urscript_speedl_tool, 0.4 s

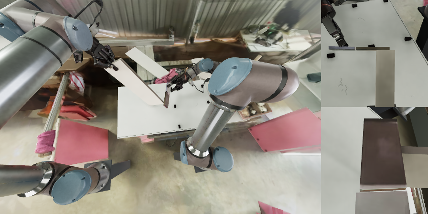R 125 658 475, -78 48 -41, -55 -83 8, 60. L -201 401 409, 59 80 -10, -16 -1 -99, 16. Camera 781, 7 90 42, 100 -8 0

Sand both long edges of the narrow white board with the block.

speedl(in_tool([0.011, -0.031, -0.006, 0.37, 0.00, 0.23]), a=5) # right
rq_move(196) # right
speedl(in_tool([0.002, 0.000, -0.002, 0.00, 0.00, 0.00]), a=5) # left
rq_move(254) # left
